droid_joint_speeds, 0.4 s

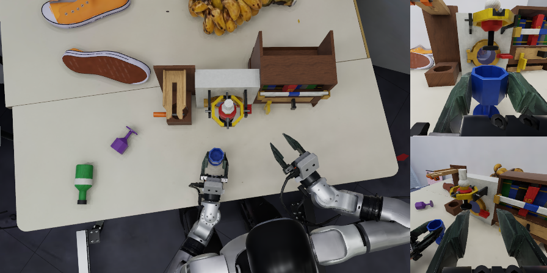R joints -2 -93 23 -59 67 -14 -38, 263 -105 205, 91 41 -9, 41 -91 0, 38. L joints 2 27 -38 -12 -10 -20 24, 281 53 86, 94 -31 14, -31 -95 1, 42. Camera 140 118 1106, 19 -4 -98, -21 -98 0

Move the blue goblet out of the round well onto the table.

[0.00, 0.00, 0.00, 0.00, 0.00, 0.00, 0.00, 0.52, 0.00, -0.01, 0.01, 0.01, 0.00, -0.01, -0.02, 0.68]
